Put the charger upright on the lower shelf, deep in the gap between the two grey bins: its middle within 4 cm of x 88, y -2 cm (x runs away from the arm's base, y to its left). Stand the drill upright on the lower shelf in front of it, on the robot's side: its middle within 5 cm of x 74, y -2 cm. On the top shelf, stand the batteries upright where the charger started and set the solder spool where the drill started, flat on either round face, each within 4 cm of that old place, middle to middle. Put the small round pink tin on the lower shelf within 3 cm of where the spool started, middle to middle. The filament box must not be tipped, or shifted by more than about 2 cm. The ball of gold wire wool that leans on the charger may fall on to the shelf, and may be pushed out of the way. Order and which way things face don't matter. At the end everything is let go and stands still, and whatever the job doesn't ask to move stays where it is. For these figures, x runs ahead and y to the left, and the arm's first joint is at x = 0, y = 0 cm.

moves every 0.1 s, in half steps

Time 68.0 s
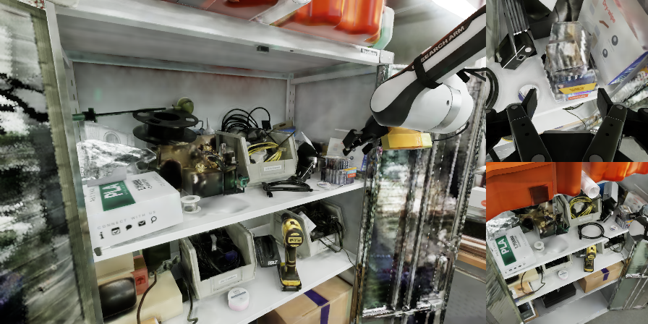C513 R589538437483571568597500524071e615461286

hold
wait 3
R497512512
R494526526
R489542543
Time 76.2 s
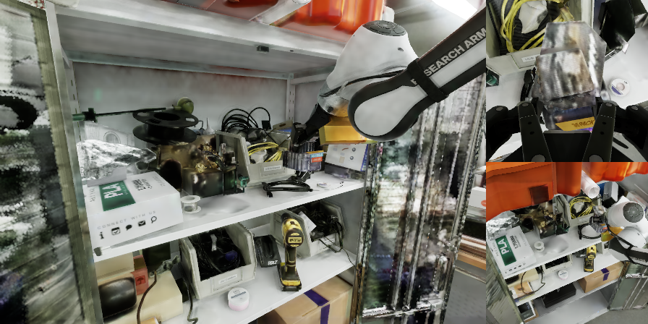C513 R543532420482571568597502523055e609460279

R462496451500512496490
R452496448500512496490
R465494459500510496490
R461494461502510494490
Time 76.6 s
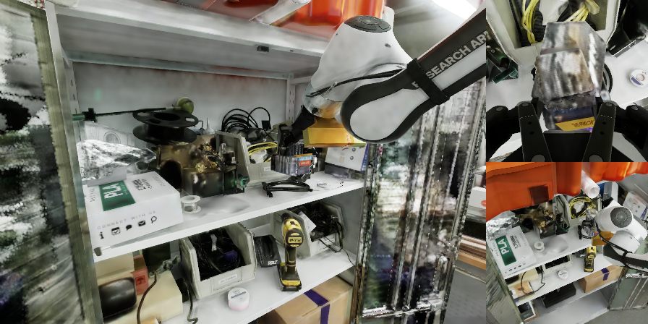C513 R533533413483571568597502522055e608460278

R459496465502510494490
R447500462502510496490
R460500471502508496490
R454506474502506498490
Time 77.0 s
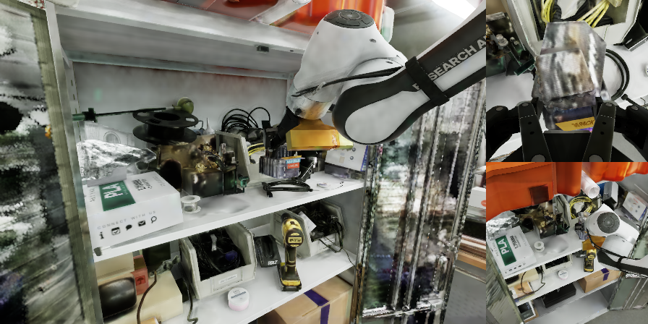C513 R524533407484571568598501521055e606460278

R449512478502506496490
R438518475500504498490
R451516482
R447518484
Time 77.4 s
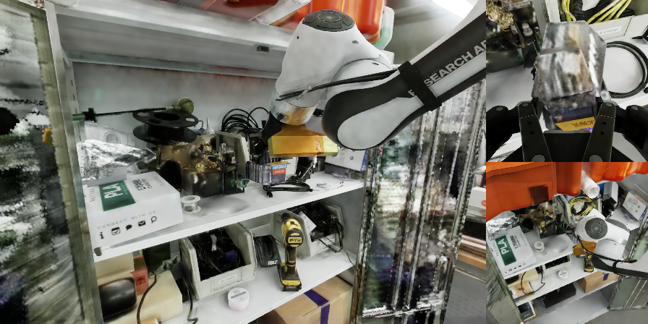C513 R515536402483571568597501522055e605460280

R445522488502502498490
R433528485
R449524490
R445526490502502498490
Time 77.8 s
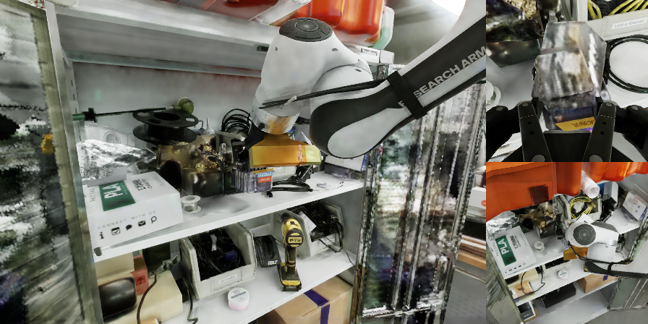C513 R504540398482572567597501524055e604462286

R442526492
R441528490504500498490
R456520495e480514529
R466522499e480514525
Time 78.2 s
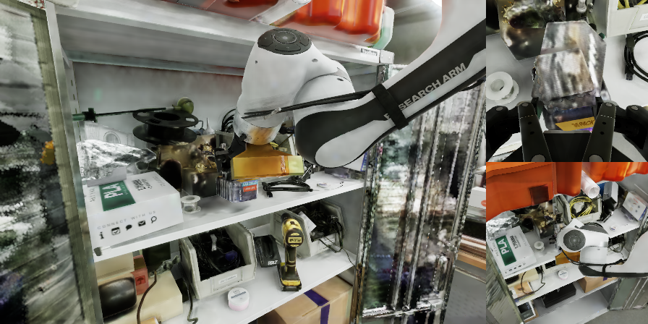C513 R495545395480572566596502527055e602465292

R478520504504504496490
R483518507506504496490
R489520507504504496490
R493520510504506498490
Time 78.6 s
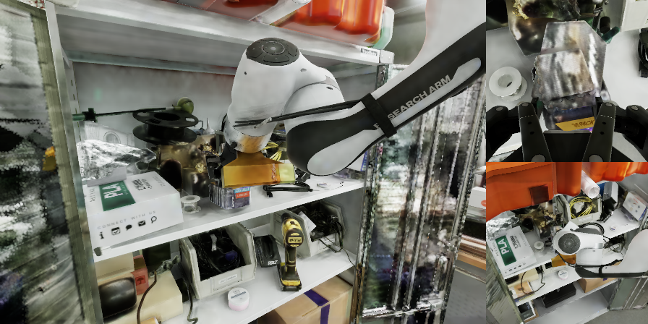C513 R491549394480572566596502528055e600466295

R499518510506506498490
R503510510506506496490
R505508510506506496490
R505508510506506496490
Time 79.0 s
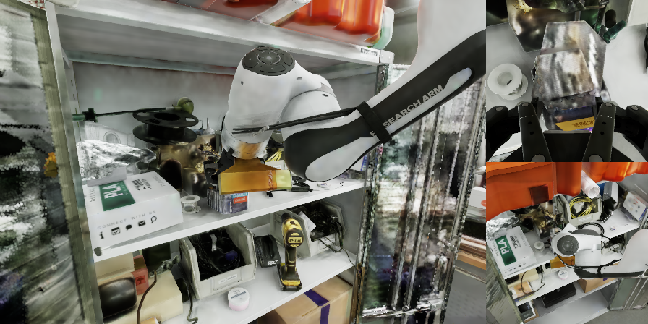C513 R490552394480573566596502528055e600468298

R505510510506506496490
R505512510506506496490
R507508511506506496490
R509508509506506496490
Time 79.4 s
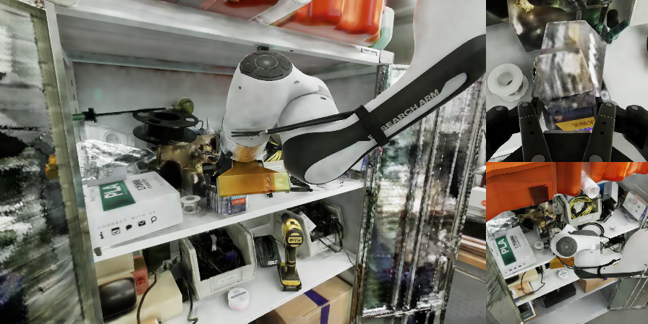C513 R489552394480572566596502528055e599468298

R509508509504506496490
R512506507504506496490
R512506507504506496490
R512506507504506498490
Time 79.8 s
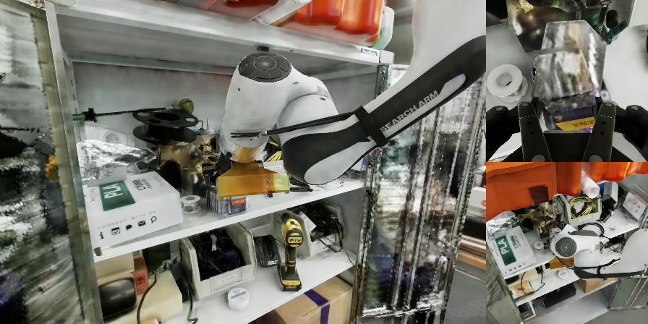C513 R489552394480572567596501527055e599468299

R510506507504504498490
R508506505
R508504503
R506504500
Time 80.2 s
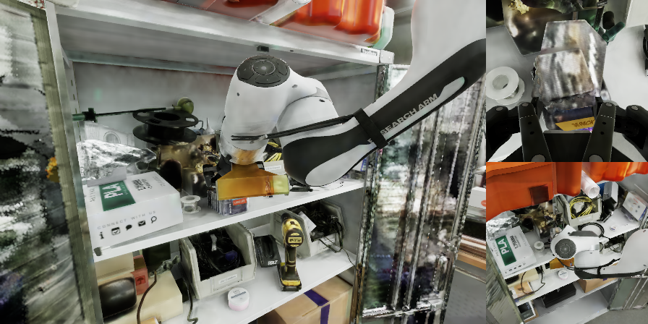C513 R490553395481571568597501525055e598468298

R504504498
R504504498
R504504498
R504502498498500498519
R504500498498500498519
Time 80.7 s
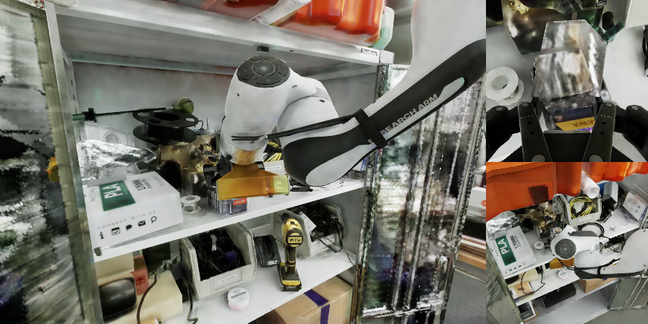C513 R490553395482570569597500525059e598468298

R504498498498500498519
R500496496498500500513
R504478478
R507458460
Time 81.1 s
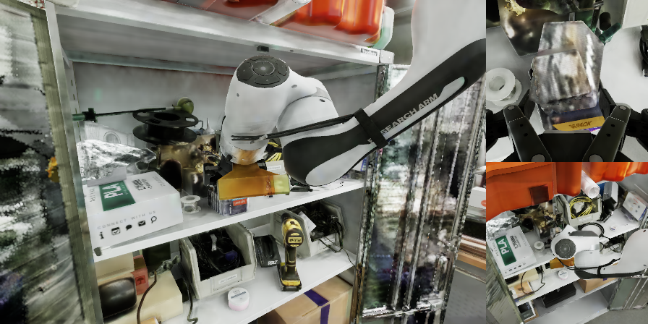C513 R491552395483570569597500524075e599468297

R524440448
R541428437496496498500
R569444459494494496500
R591462485494492496500
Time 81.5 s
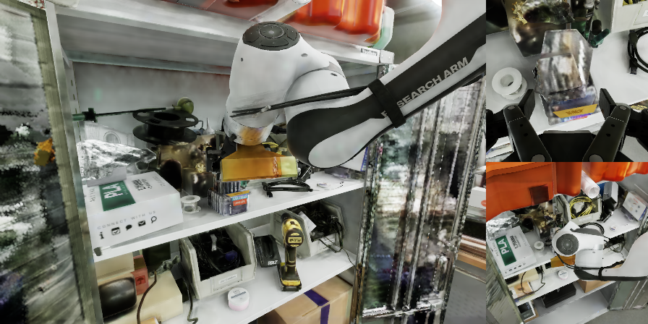C513 R494543391483572568597500524075e601464289

R600482507492492497500
R601496522492490497500
R596500527492490499500
R594500529492490499500
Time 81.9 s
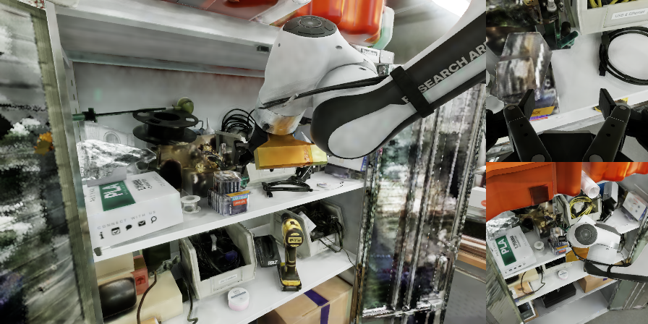C513 R509542396483575564596499526075e604461282

R567498515494492500500
R565496517496492500500
R567494517496490500500
R578494526494488502500
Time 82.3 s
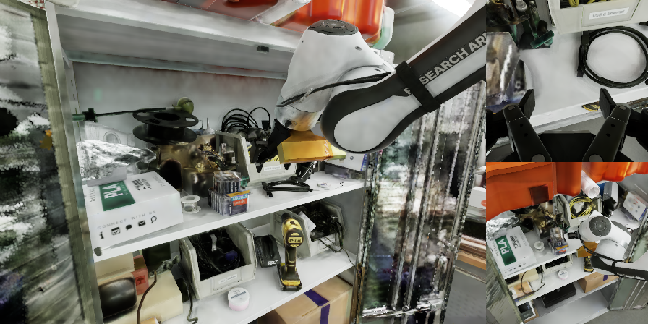C513 R519542401483578561596499529075e606460280

R565494521496490502500
R566494525498490502500
R566498527498488500500
R574498534498486500500
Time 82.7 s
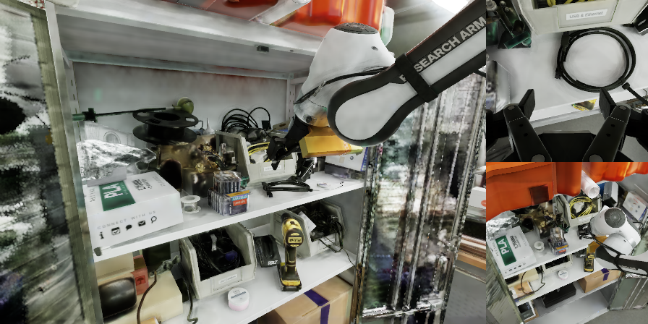C513 R530542406481580557595500532075e607460279

R558498526500490500500
R560500533500488500486
R562502535498486502486
R569504543498482502489
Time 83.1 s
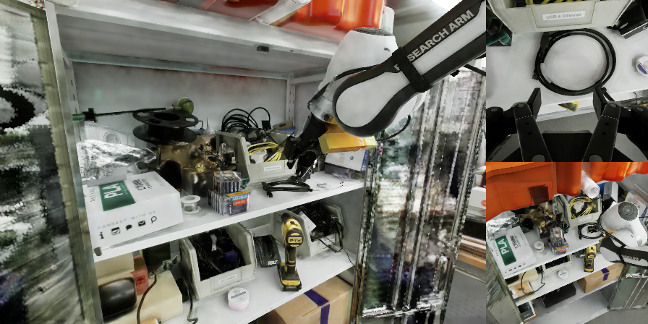C513 R538542411480581555593499536062e609460280

R555504538500486502500
R553508544500484500500
R550512550498480500500
R558514560498478502500
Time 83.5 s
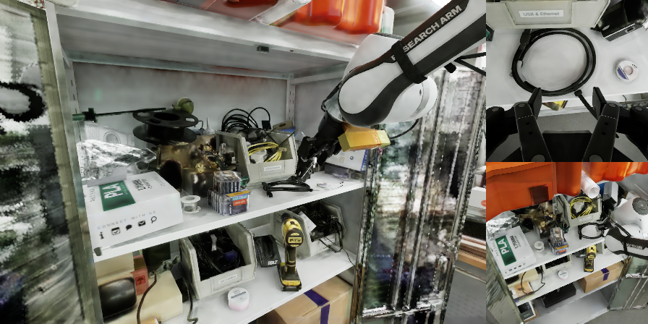C513 R550543417476582551590499543061e610460281

R544510553498482502500
R546514558496480502500
R546516562496478500500
R549516566496476500500
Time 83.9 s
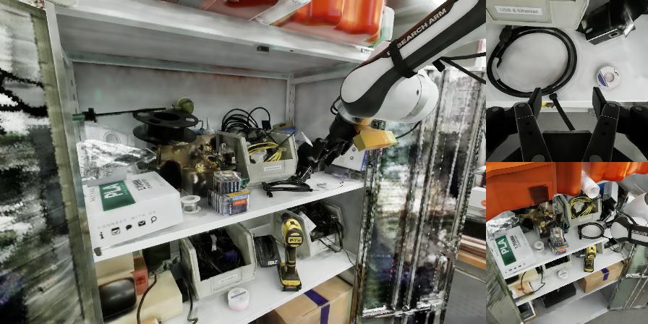C513 R558545424473584548586498551061e612461287

R542514559496480502500
R534514557498480502500
R526512550498482504500
R521510546498482504500
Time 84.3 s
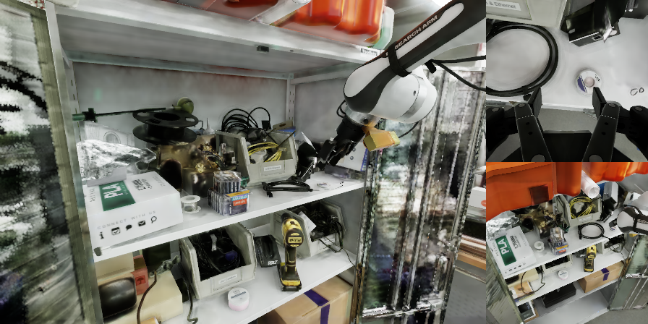C513 R565547431470585544581498558061e613463293

R519508542498484504500
R515506537500488504500
R512504531500490504500
R508504527500490504500
